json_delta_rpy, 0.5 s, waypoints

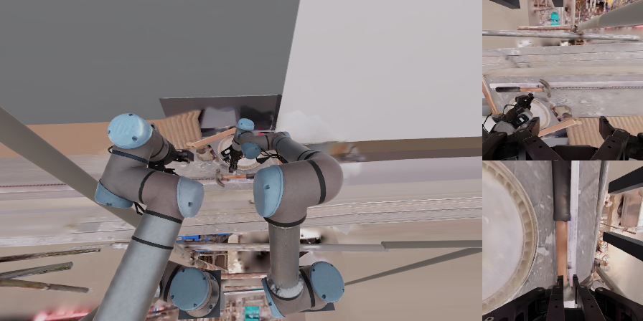R 563 91 94, -12 27 -95, -99 0 12, 16. L 372 279 421, 45 -1 -89, 2 100 0, 88. Camera -76 61 967, 63 -3 -78, -5 -100 0

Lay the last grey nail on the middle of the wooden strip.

{"right": {"position": {"x": 107.4, "y": 148.2, "z": -23.2}, "rotation": {"roll": -15.4, "pitch": -6.6, "yaw": 19.1}}}
